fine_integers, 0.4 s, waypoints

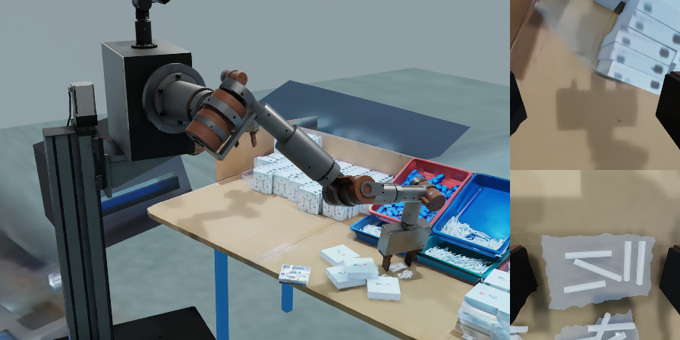R 727 -342 19, 1 22 -97, 100 -5 -1, 72. L 569 459 192, 26 2 -96, 64 -75 16, 72. Base. Camera -328 -1639 910, 38 86 -34, 91 -41 0
72735,-34233,1862,-21569,-20472,-2382,7200,56917,45912,19169,28479,10759,3912,7200,0,0,0

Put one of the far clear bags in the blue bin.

72742,-34229,1494,-21571,-20471,-2367,7200,56903,45938,19174,28476,10774,3922,7133,0,1,-5
